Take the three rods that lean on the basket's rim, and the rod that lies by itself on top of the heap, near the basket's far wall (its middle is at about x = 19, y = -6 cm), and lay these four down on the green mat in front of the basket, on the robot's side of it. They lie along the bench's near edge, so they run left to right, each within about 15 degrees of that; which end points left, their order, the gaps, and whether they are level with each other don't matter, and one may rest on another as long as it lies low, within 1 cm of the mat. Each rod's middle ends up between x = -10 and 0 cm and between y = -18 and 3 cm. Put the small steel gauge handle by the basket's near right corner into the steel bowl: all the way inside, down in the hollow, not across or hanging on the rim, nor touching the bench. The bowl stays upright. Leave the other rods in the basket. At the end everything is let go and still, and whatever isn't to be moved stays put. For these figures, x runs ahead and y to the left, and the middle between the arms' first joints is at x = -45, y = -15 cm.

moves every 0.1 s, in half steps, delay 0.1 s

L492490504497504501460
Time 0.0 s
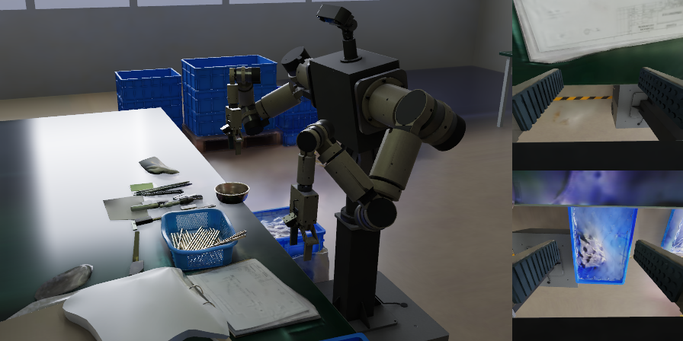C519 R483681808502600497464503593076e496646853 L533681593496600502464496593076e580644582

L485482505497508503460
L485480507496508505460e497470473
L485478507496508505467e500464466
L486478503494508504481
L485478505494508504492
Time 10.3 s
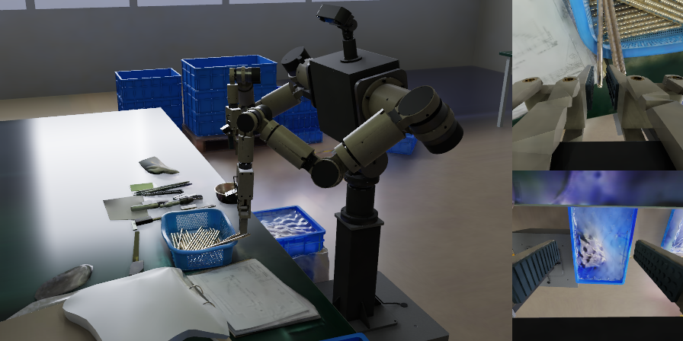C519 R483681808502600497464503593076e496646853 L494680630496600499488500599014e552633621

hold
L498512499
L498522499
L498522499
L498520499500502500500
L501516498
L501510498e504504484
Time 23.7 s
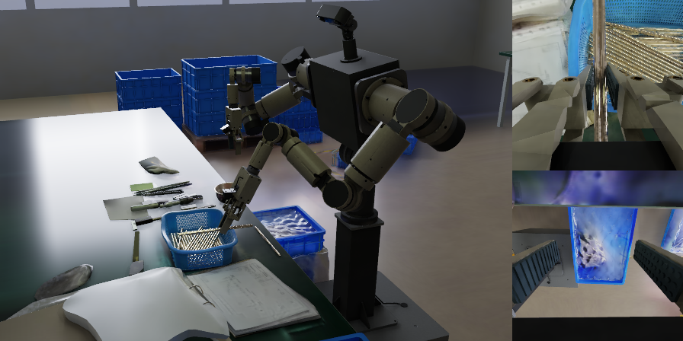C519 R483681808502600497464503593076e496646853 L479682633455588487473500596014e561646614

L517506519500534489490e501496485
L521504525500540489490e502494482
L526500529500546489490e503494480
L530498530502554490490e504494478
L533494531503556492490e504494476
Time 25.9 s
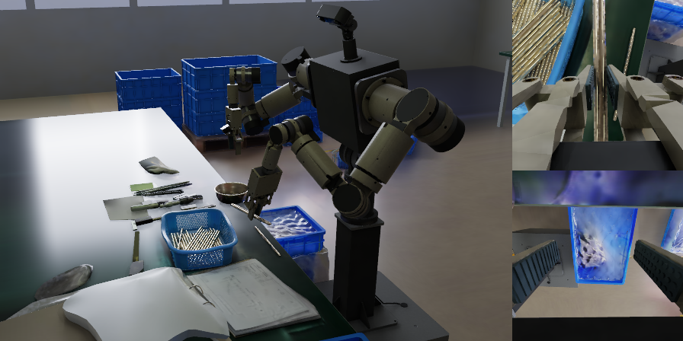C519 R483681808502600497464503593076e496646853 L503685655480591537586498551014e567645599

L528594517506528506490e548546492
L529582513505524504490e541536494
L521552508504514501490e527522497
L508520503e511508500
hold
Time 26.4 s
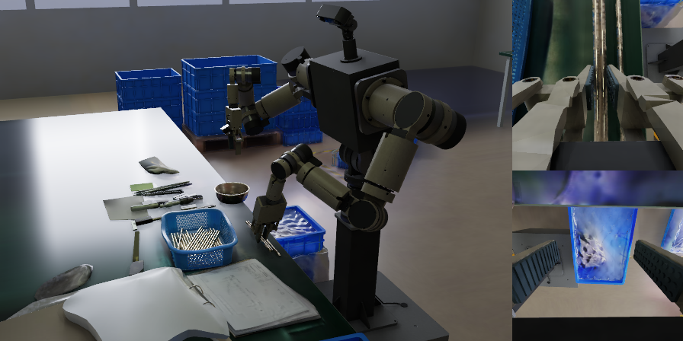C519 R483681808502600497464503593076e496646853 L508702658484588544594499535014e575653598

hold
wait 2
L500504500
L500508500
L500510500
L500510500
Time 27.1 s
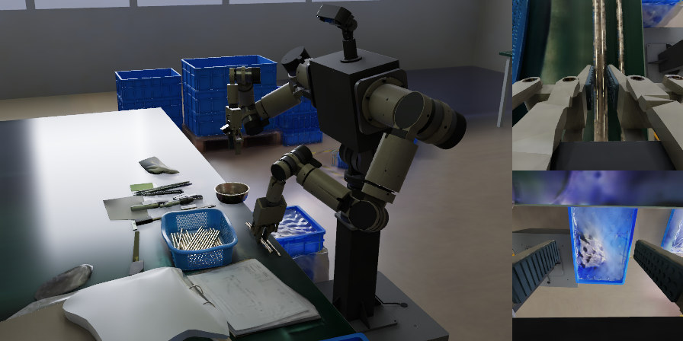C519 R483681808502600497464503593076e496646853 L508703658484588544594500535014e576654598

L502508501
L502504501
L500502500500500500514
L500500500500500500511
L500500500500500500508
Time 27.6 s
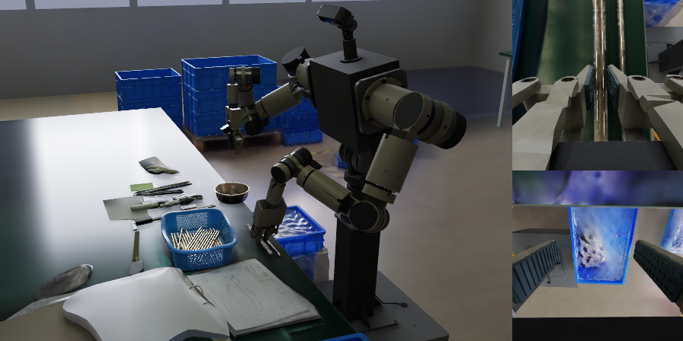C519 R483681808502600497464503593076e496646853 L508705658484588544594499535023e576654598

hold
hold
hold
L500488500
L500476500
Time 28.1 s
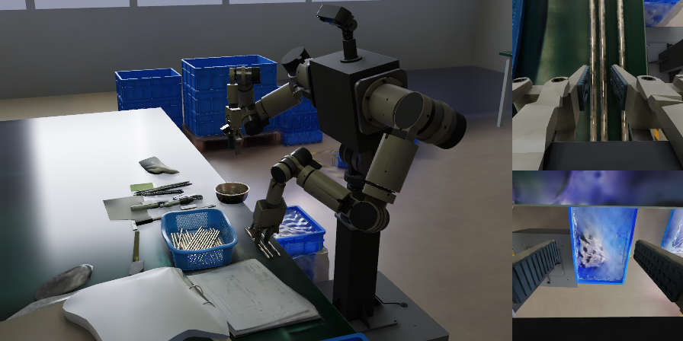C519 R483681808502600497464503593076e496646853 L508704658484588544594499535023e576654598

L498480499
L498492499
hold
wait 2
L486486497497500503500e488492504
L453450489489498507500e458468515
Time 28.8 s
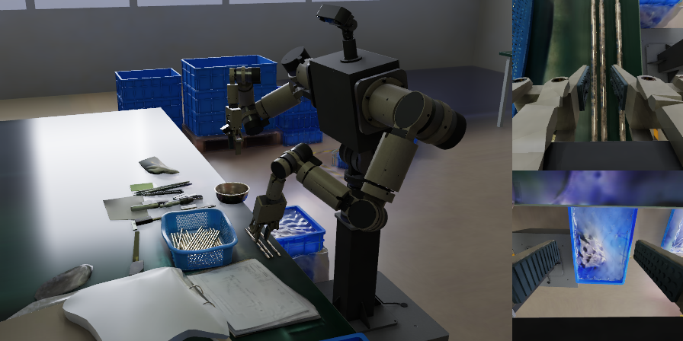C519 R483681808502600497464503593076e496646853 L506700658483588543594501535023e572650599

L423410485481496510500e429440525
L414386486480496514500e421422531
L428388489483496513500e434422529
L455424494487498508500e458446521
L483470500494500504500e485480507
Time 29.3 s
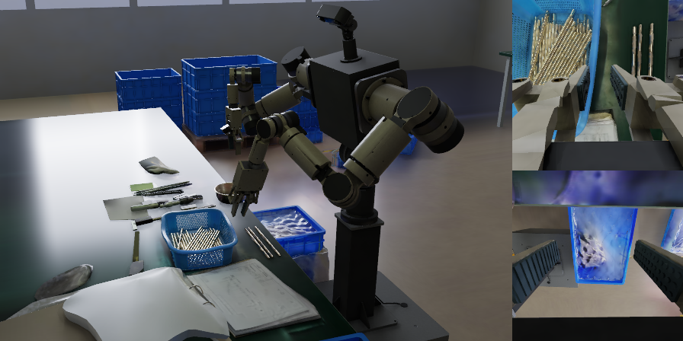C519 R483681808502600497464503593076e496646853 L488675654474592528592515537023e558637604

L497494501
hold
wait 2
L494506498e499502502
L475518497495496502500e496502511
L453532496489494507500e492502523
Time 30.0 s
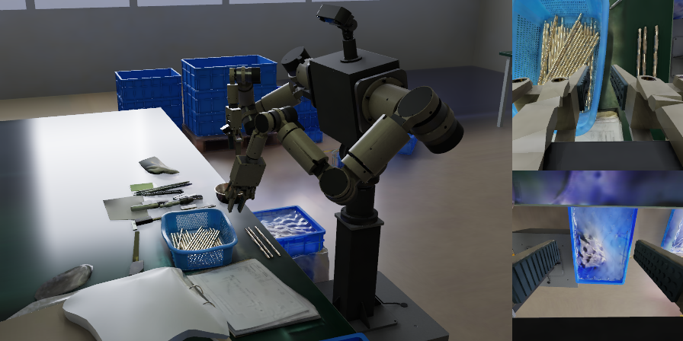C519 R483681808502600497464503593076e496646853 L485676654472593525591518538023e556635607

L436544489483496511500e491504531
L427552484478498513500e490504539
L424556481473500516500e488502545
L425552477469504516500e489500547
L430544475464508517500e490498550
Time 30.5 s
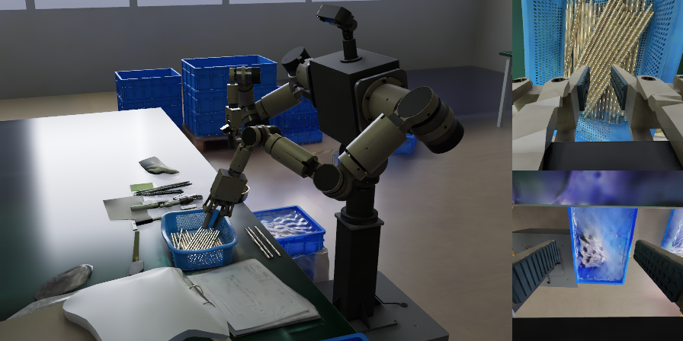C519 R483681808502600497464503593076e496646853 L464690649458591503586539532023e553635617

L437534479462512516500e492498546
L448526485465516515500e493496542
L457516491470516512500e497498533
L470510495478512509500e496496528
L484504498488508504500e498498516
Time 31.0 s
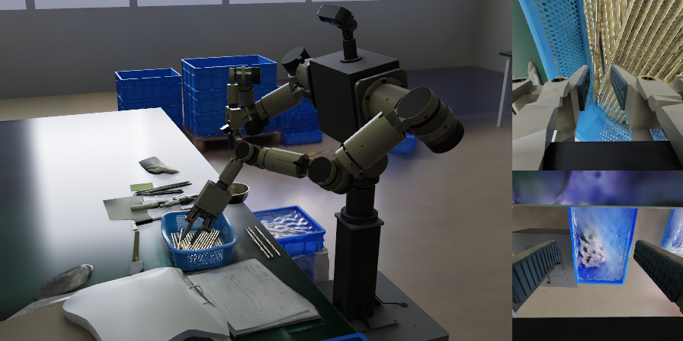C519 R483681808502600497464503593076e496646853 L450696644445582483582557506023e551634627

L494502498496504501500e499498508
hold
hold
hold
hold
L497506501500500500484
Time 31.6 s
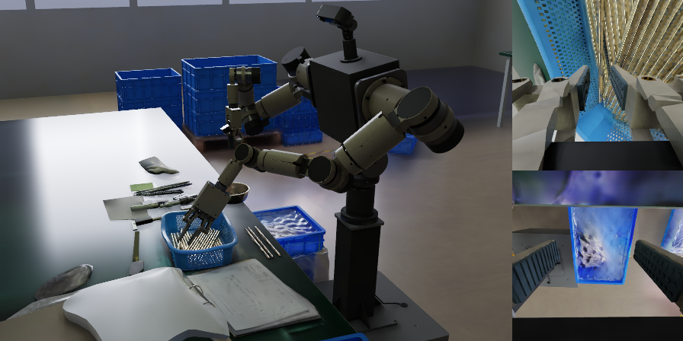C519 R483681808502600497464503593076e496646853 L450696644444581482582557503023e551634629

L494510500500500500484
L492510499500500500491
L494510500e503504520
L494508498e503506520
L496510501
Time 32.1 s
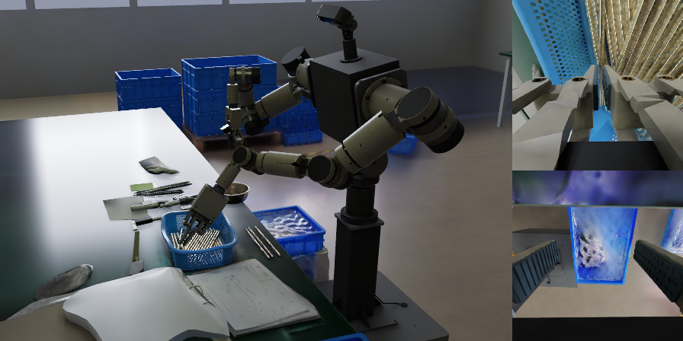C519 R483681808502600497464503593076e496646853 L448699644444581482582557503005e551634632

L496508501
L496506501
L496506499
L496504499
L497504501
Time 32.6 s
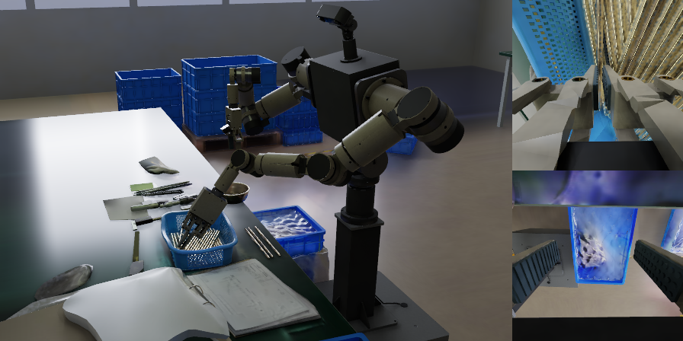C519 R483681808502600497464503593076e496646853 L447701644444581482582557503005e551633633

hold
L498502499
hold
L498502499
L496504499
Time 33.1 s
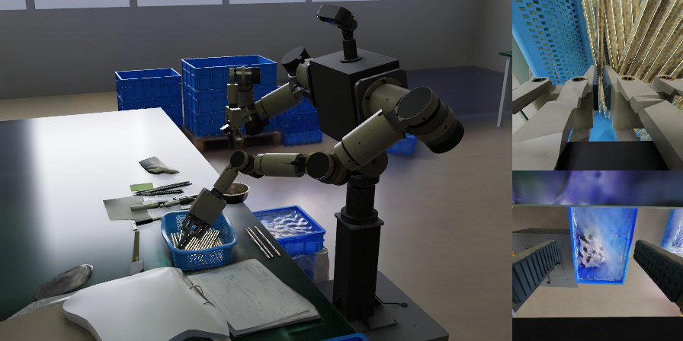C519 R483681808502600497464503593076e496646853 L446702644444581482582557503005e551633634

L498502499500500500513
L500500500500500500513
L500500500500500500508
hold
hold
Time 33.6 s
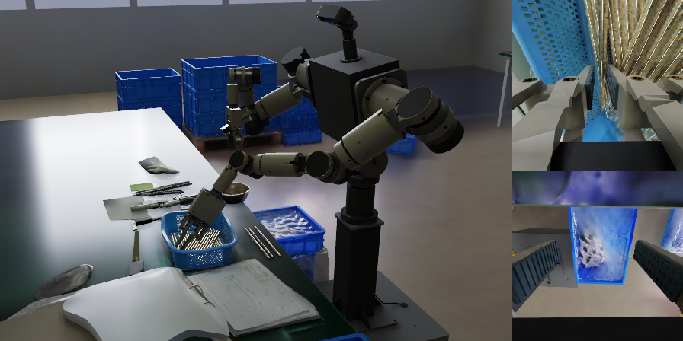C519 R483681808502600497464503593076e496646853 L446701644444581482582558503014e550632634

hold
L502502501
L501504503
L501504503500500500496
L502504505
L501504504
L501502504
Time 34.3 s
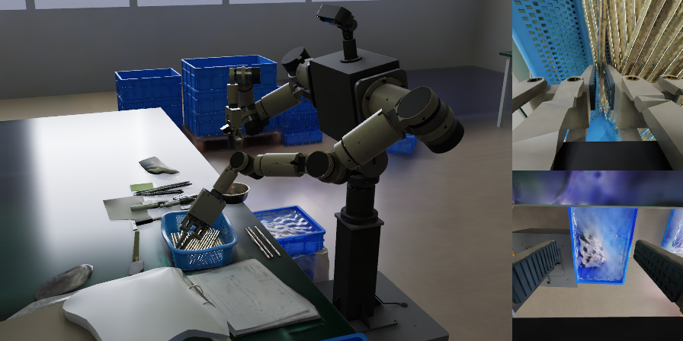C519 R483681808502600497464503593076e496646853 L446702644444581482582558503009e550632635

L501502504
L501504504
hold
hold
hold
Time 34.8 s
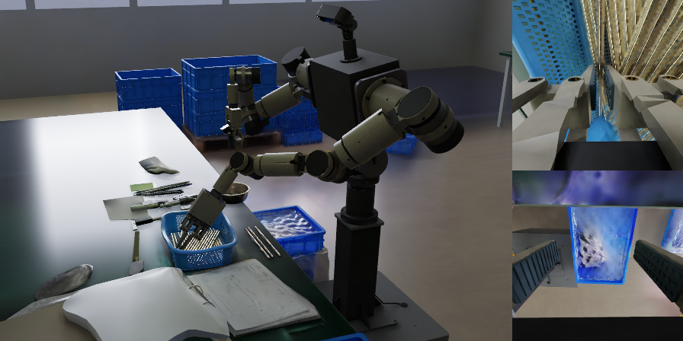C519 R483681808502600497464503593076e496646853 L446702645444581482582558503009e550632636

hold
L500502500
hold
L500502500
L498504499
hold
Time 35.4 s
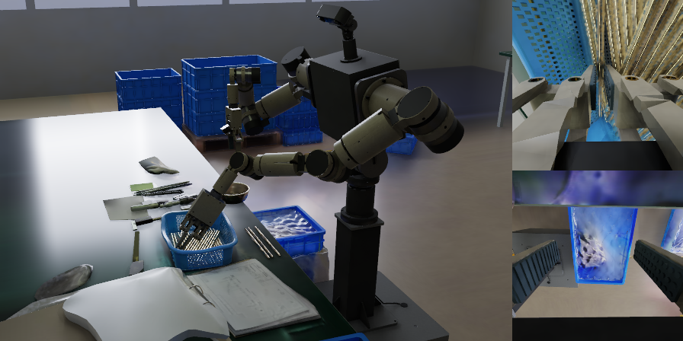C519 R483681808502600497464503593076e496646853 L445703645444581482582558503009e550631636

hold
L500502500500500500492
L500502500500500500492
L500500500500500500494
L500500500500500500494
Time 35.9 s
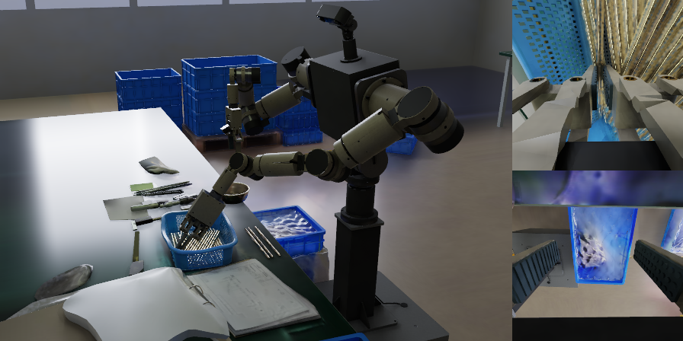C519 R483681808502600497464503593076e496646853 L445703645444581482582558503007e550631636

L500502500500500500494
L504494501
L508488501
L510482502500500500506
L513478500
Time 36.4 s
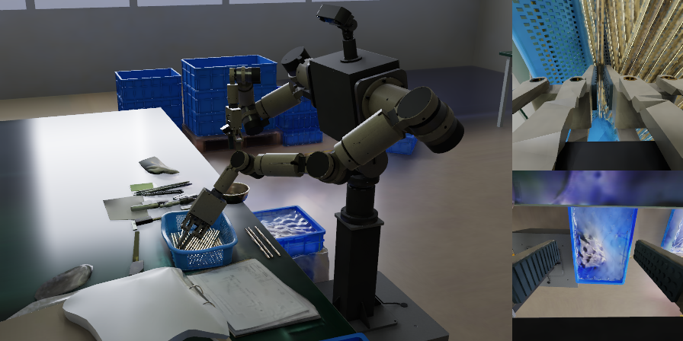C519 R483681808502600497464503593076e496646853 L447701645444581482582557503007e551633634

L513476500
L506488500
hold
hold
hold
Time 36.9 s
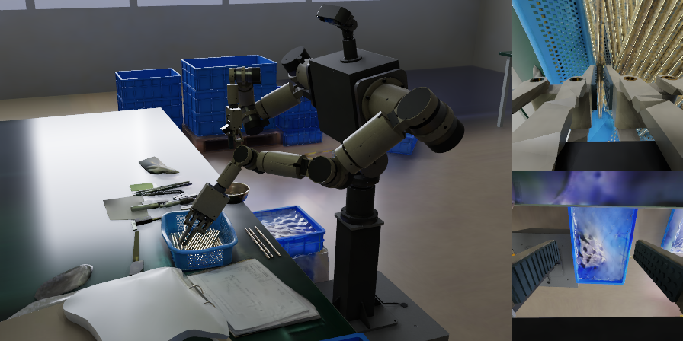C519 R483681808502600497464503593076e496646853 L449698645444581482582557503007e552635632

hold
L504496501501498498500e497496501
L515490505504494495500e497496501
L528482510509488493500e499496497
L546474515510484489500e498494495
L559468519512482485500e497494497
L570464523512482483500e497494497
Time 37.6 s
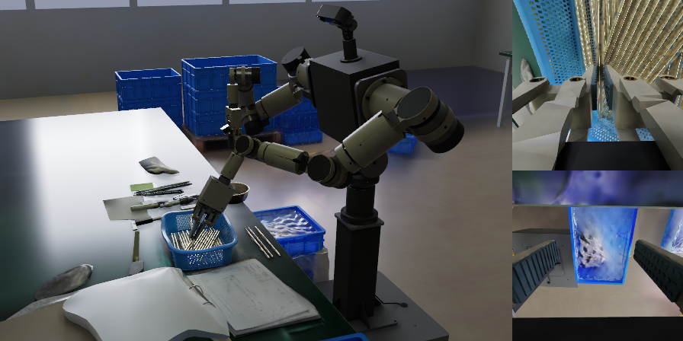C519 R483681808502600497464503593076e496646853 L462691649457588482586546520007e551633632

L581460523509484482500e496494494
L584460520507488481500e496492494
L584460516505490481500e498494495
L579462510502492484500e497494497
L568466506500496487500e498496495
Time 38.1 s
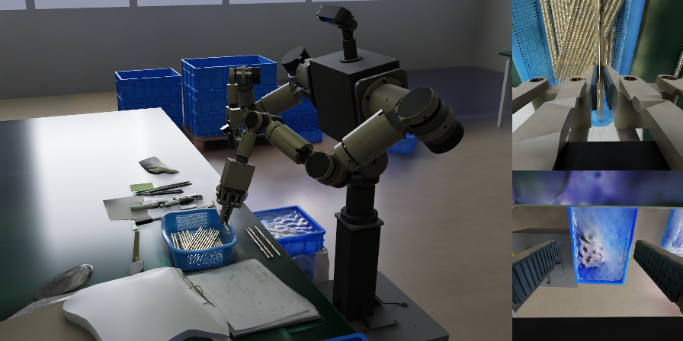C519 R483681808502600497464503593076e496646853 L483682653474595483590530531007e550632631

L551474499500498489500e499496497
L528484499500498494500e498498499
L508494501e500498500
hold
hold
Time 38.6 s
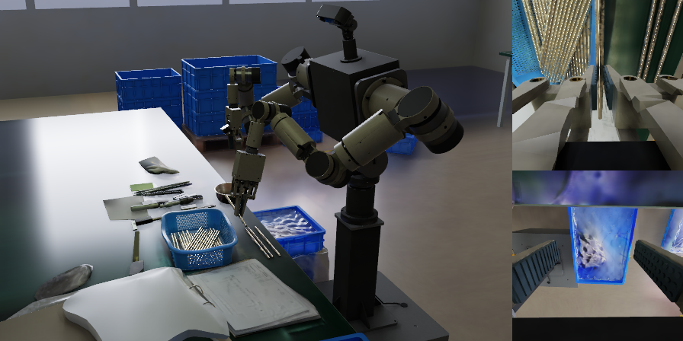C519 R483681808502600497464503593076e496646853 L491678653480596482591525532007e551634630

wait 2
L520552499499498496500e513528494
L568646501499494485500e542578485
L584658503498496482500e548582485
L544574501499500491500e524538494
L509512499
hold
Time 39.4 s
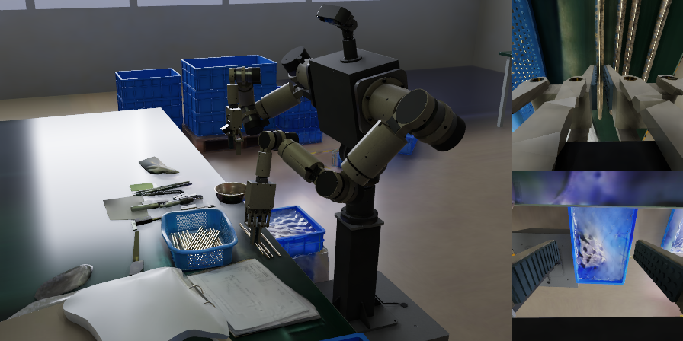C519 R483681808502600497464503593076e496646853 L503702653489598481592517534007e557644628

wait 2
L500506500
L500510500
L500510500
L500508500e513518524
L501508498e516520527
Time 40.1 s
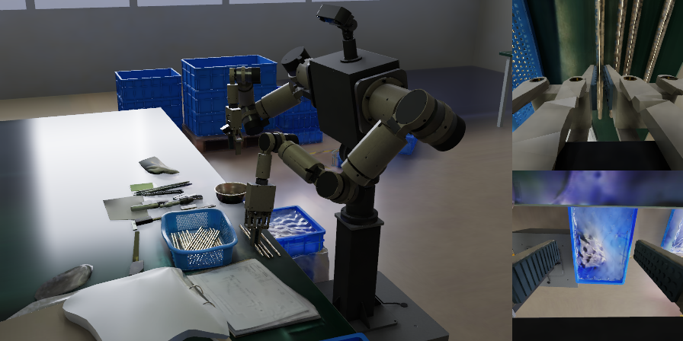C519 R483681808502600497464503593076e496646853 L502704653488597481592518534007e558645628

L503506503
L500502500500500500514
L500500500500500500508
hold
hold
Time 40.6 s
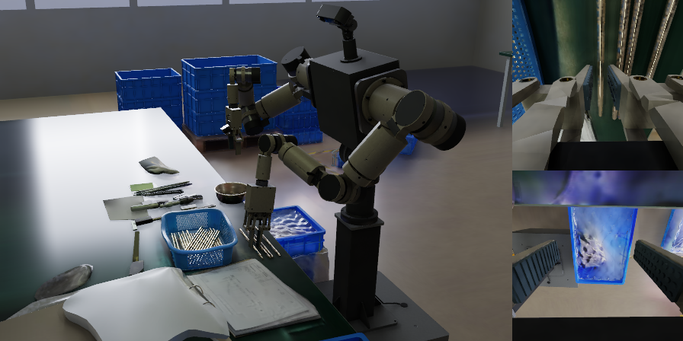C519 R483681808502600497464503593076e496646853 L503705653489598481592517534016e559647631

hold
hold
L500488500
L500476500
L499482502e499498515
L499494502e503502514
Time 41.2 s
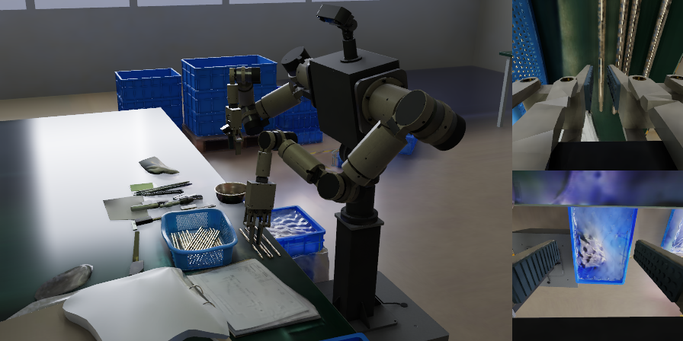C519 R483681808502600497464503593076e496646853 L503702653488598481592518534015e559647631

hold
hold
hold
L504492482499498496500e497494490
L518468445502496488500e488484464
L530436407504496484500e485472431
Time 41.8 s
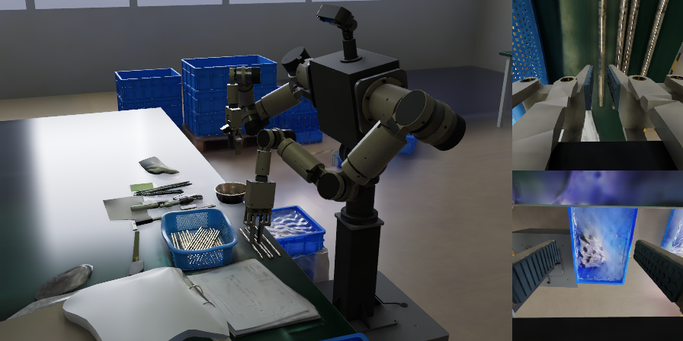C519 R483681808502600497464503593076e496646853 L505698648494598482593512536015e558645628

L533408384506498483500e482458415
L537396386507500486500e486452414
L533404403505502493500e492456427
L520438439503504497500e497470454
L506478479e500488483
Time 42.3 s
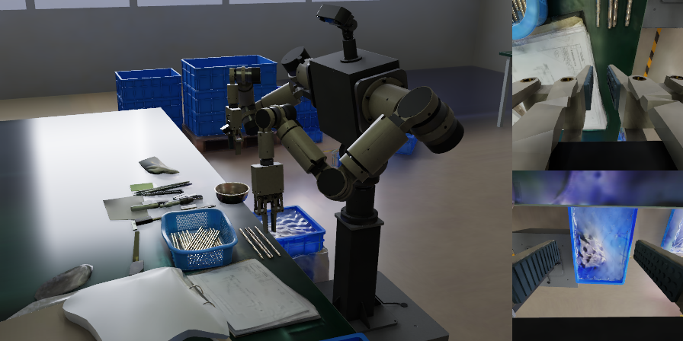C519 R483681808502600497464503593076e496646853 L514675622505599487594500535015e555636611

L499496497
hold
hold
hold
R499492491500500500460
R499482485500500500460
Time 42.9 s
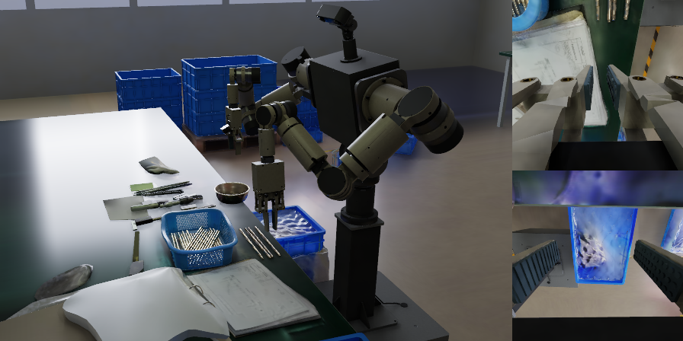C519 R483681807502600497464503593068e495645852 L514675621505599487594500535015e555635609

R498480482500500500461
R499480480500500500480e477470498
R499480480500500500494e477466500
R497484490
R499492496
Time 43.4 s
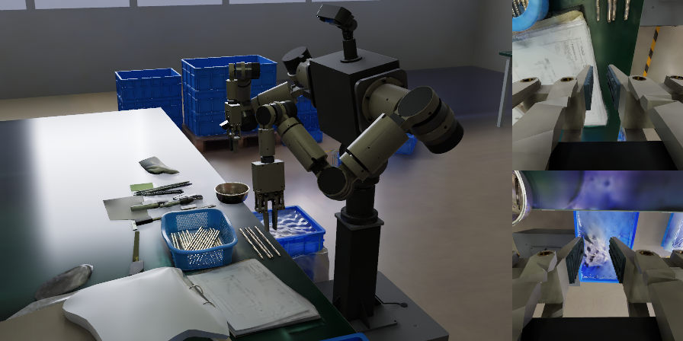C519 R483676802502600497464503593029e490640849 L514675621505599487594500535015e555635609

R499500497
R500500500
hold
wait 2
R498502489498500499500e500502494
R492506459494496498500e496506475
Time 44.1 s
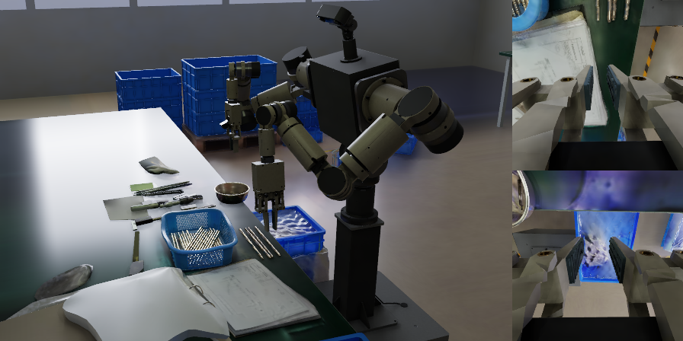C519 R482675801502600497464504593029e490640845 L514675621505599487594500535015e555635609

R484510420488492498500e494510451
R480514386484490496500e494514428
R480520363484486498500e497516408
R482524345485484501500e505514393
R486526333486482503500e513510381
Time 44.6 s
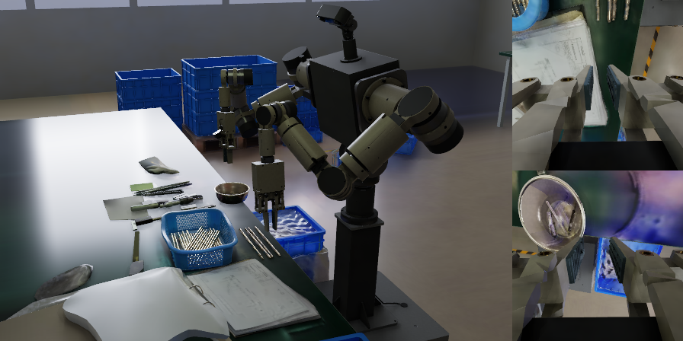C519 R477680768504598483454517587029e490643826 L514675621505599487594500535015e555635609

R491526331488478509500e524506377
R499526334493474514500e535500374
R506524343496474518500e544494380
R514520356499472521500e550490391
R519514373500472523500e554486405
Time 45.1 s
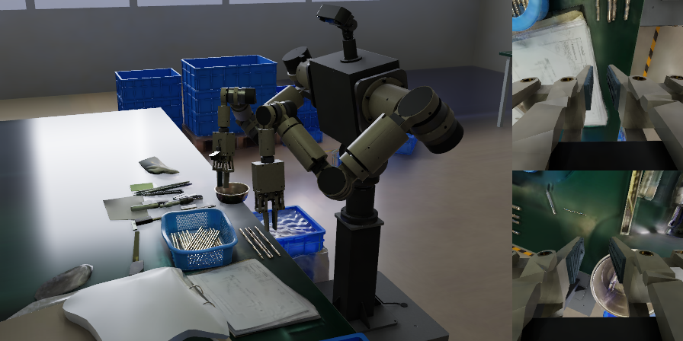C519 R476687720493597476430512571029e500642793 L514675621505599487594500535015e555635609

R522508393500474523500e555486420
R522502416501476522500e549486437
R518498438503482516500e538486454
R510498465503490510500e522490474
R504500489e507498492
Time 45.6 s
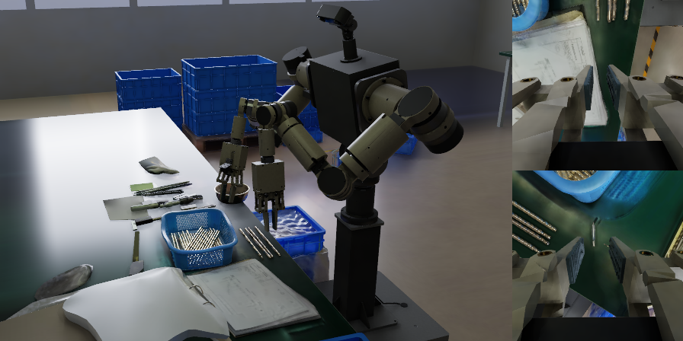C519 R480688702482595475419500558029e510640778 L514675621505599487594500535015e555635609

hold
hold
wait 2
R498516495e502502501
R491552484e506506500
R488576481e508508501
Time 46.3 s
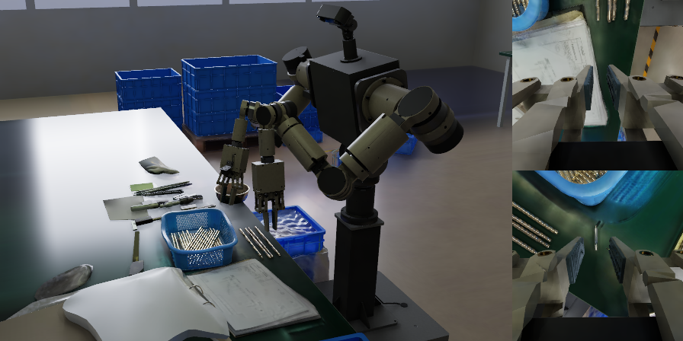C519 R479693700482595475419500558029e511640777 L514675621505599487594500535015e555635609

R489560490e508506501
R494524500e504504501
hold
hold
hold
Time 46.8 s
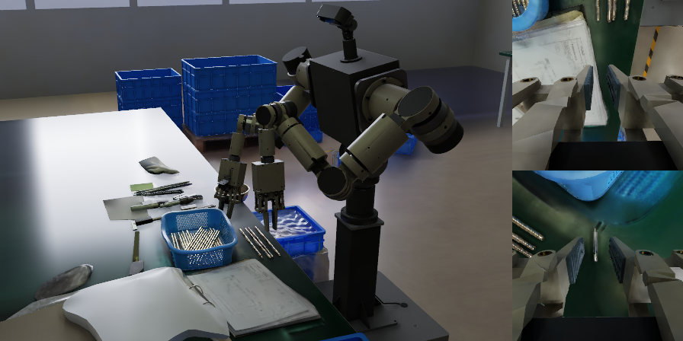C519 R477701699482595475419500558029e512641777 L514675621505599487594500535015e555635609

hold
R499508497500500500486
R498514495500500500486
R499514496500500500491
R499512497e487494506
R499512497e483490506
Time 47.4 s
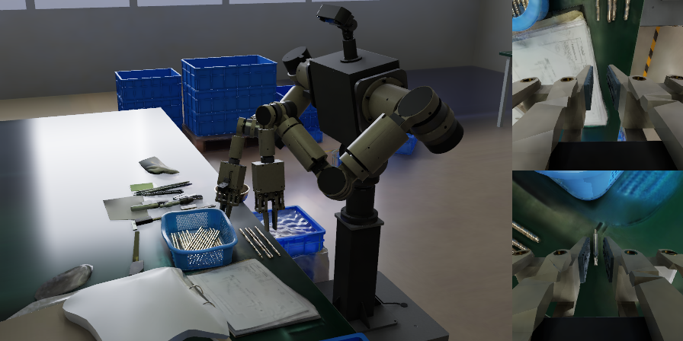C519 R477704698482595475419500558015e513640777 L514675621505599487594500535015e555635609

R494510498
R496506499
R500504500
hold
R500502500
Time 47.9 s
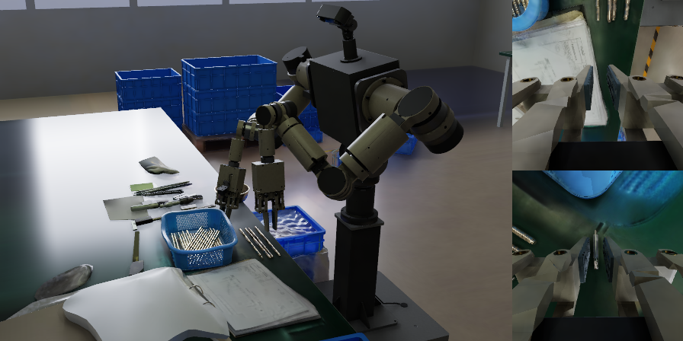C519 R477706698482595475419500558015e511639778 L514675621505599487594500535015e555635609

R500502500e487494506
R500504500e487492506
R497502501
R498502499500500500485
R498502499500500500485
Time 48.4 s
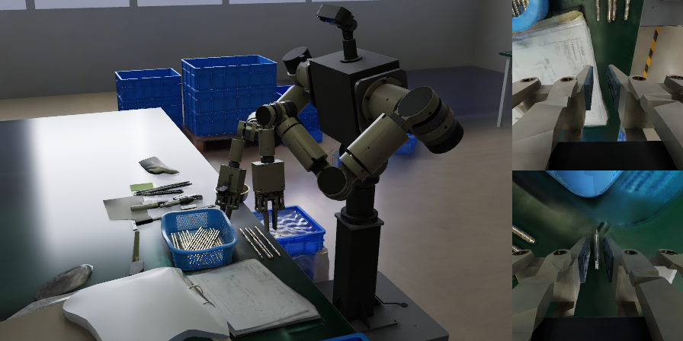C519 R477706698482595475419500558006e509639778 L514675621505599487594500535015e555635609

R500502500500500500494
R500500500
R500500500
R499504497
hold
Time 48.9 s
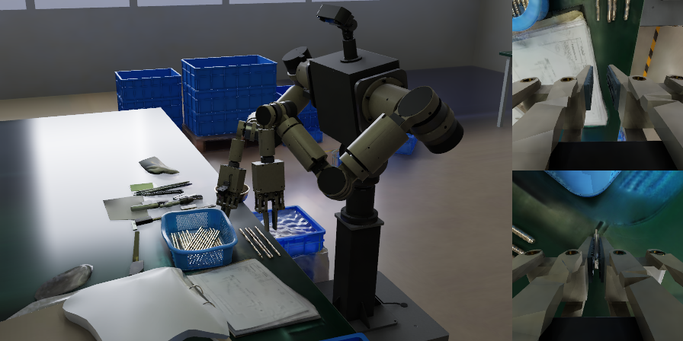C519 R477706698482595475419499558004e509639779 L514675621505599487594500535015e555635609

hold
hold
R500488500
R500476500
R498478499
R498490499
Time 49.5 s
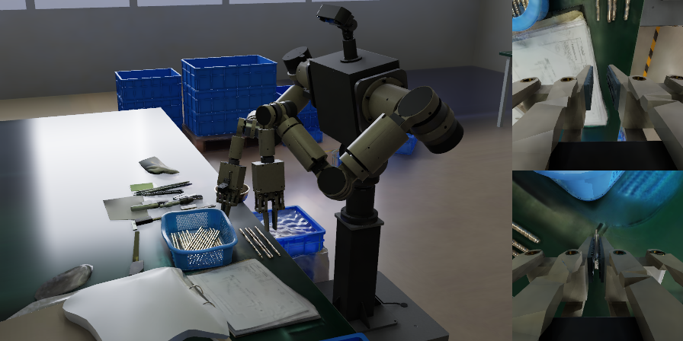C519 R477702698482595475418499558004e508638779 L514675621505599487594500535015e555635609

hold
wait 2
R503500503e499502504
R507496511501500498497e494506511
R511492523500500494497e489510519
R515488535501500492497e483516528
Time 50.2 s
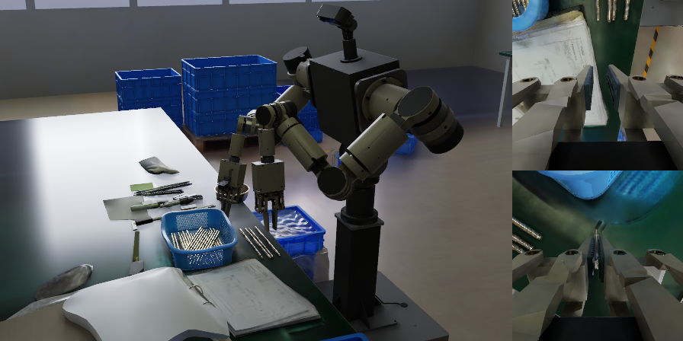C519 R478701700484596475418501558005e507639781 L514675621505599487594500535015e555635609

R516484549501498492497e481520536
R515478559500498494497e479524546
R511474568502500494497e480522548
R508470577e481522553
R503468584e481524557
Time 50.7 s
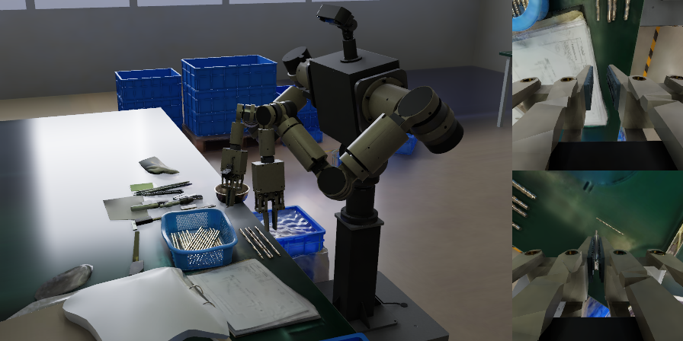C519 R482694718489597477418505557005e502644793 L514675621505599487594500535015e555635609

R500468589e485522558
R500470589502500501497e487518553
R496472586503500503497e490514550
R495474577502502507497e492514546
R495480566500502506497e496512539
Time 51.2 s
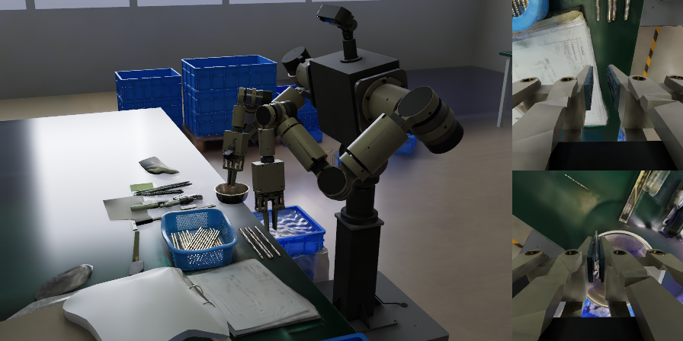C519 R482686742486597479418501558005e498649807 L514675621505599487594500535015e555635609

R497486550501500504497e498508529
R498492529e498502516
R498498510e499500504
hold
hold
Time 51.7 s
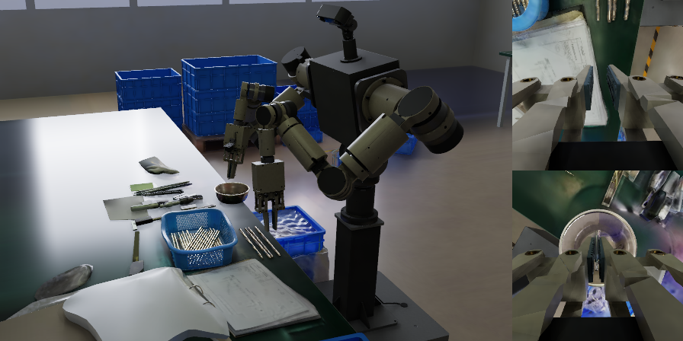C519 R481684750485597479418500558005e499652814 L514675621505599487594500535015e555635609

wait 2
R501522498e508510507
R501574496501502498497e525530530
R504610501e539542546
R508590507502500501497e533534538
R506538506e515514518
R501508503
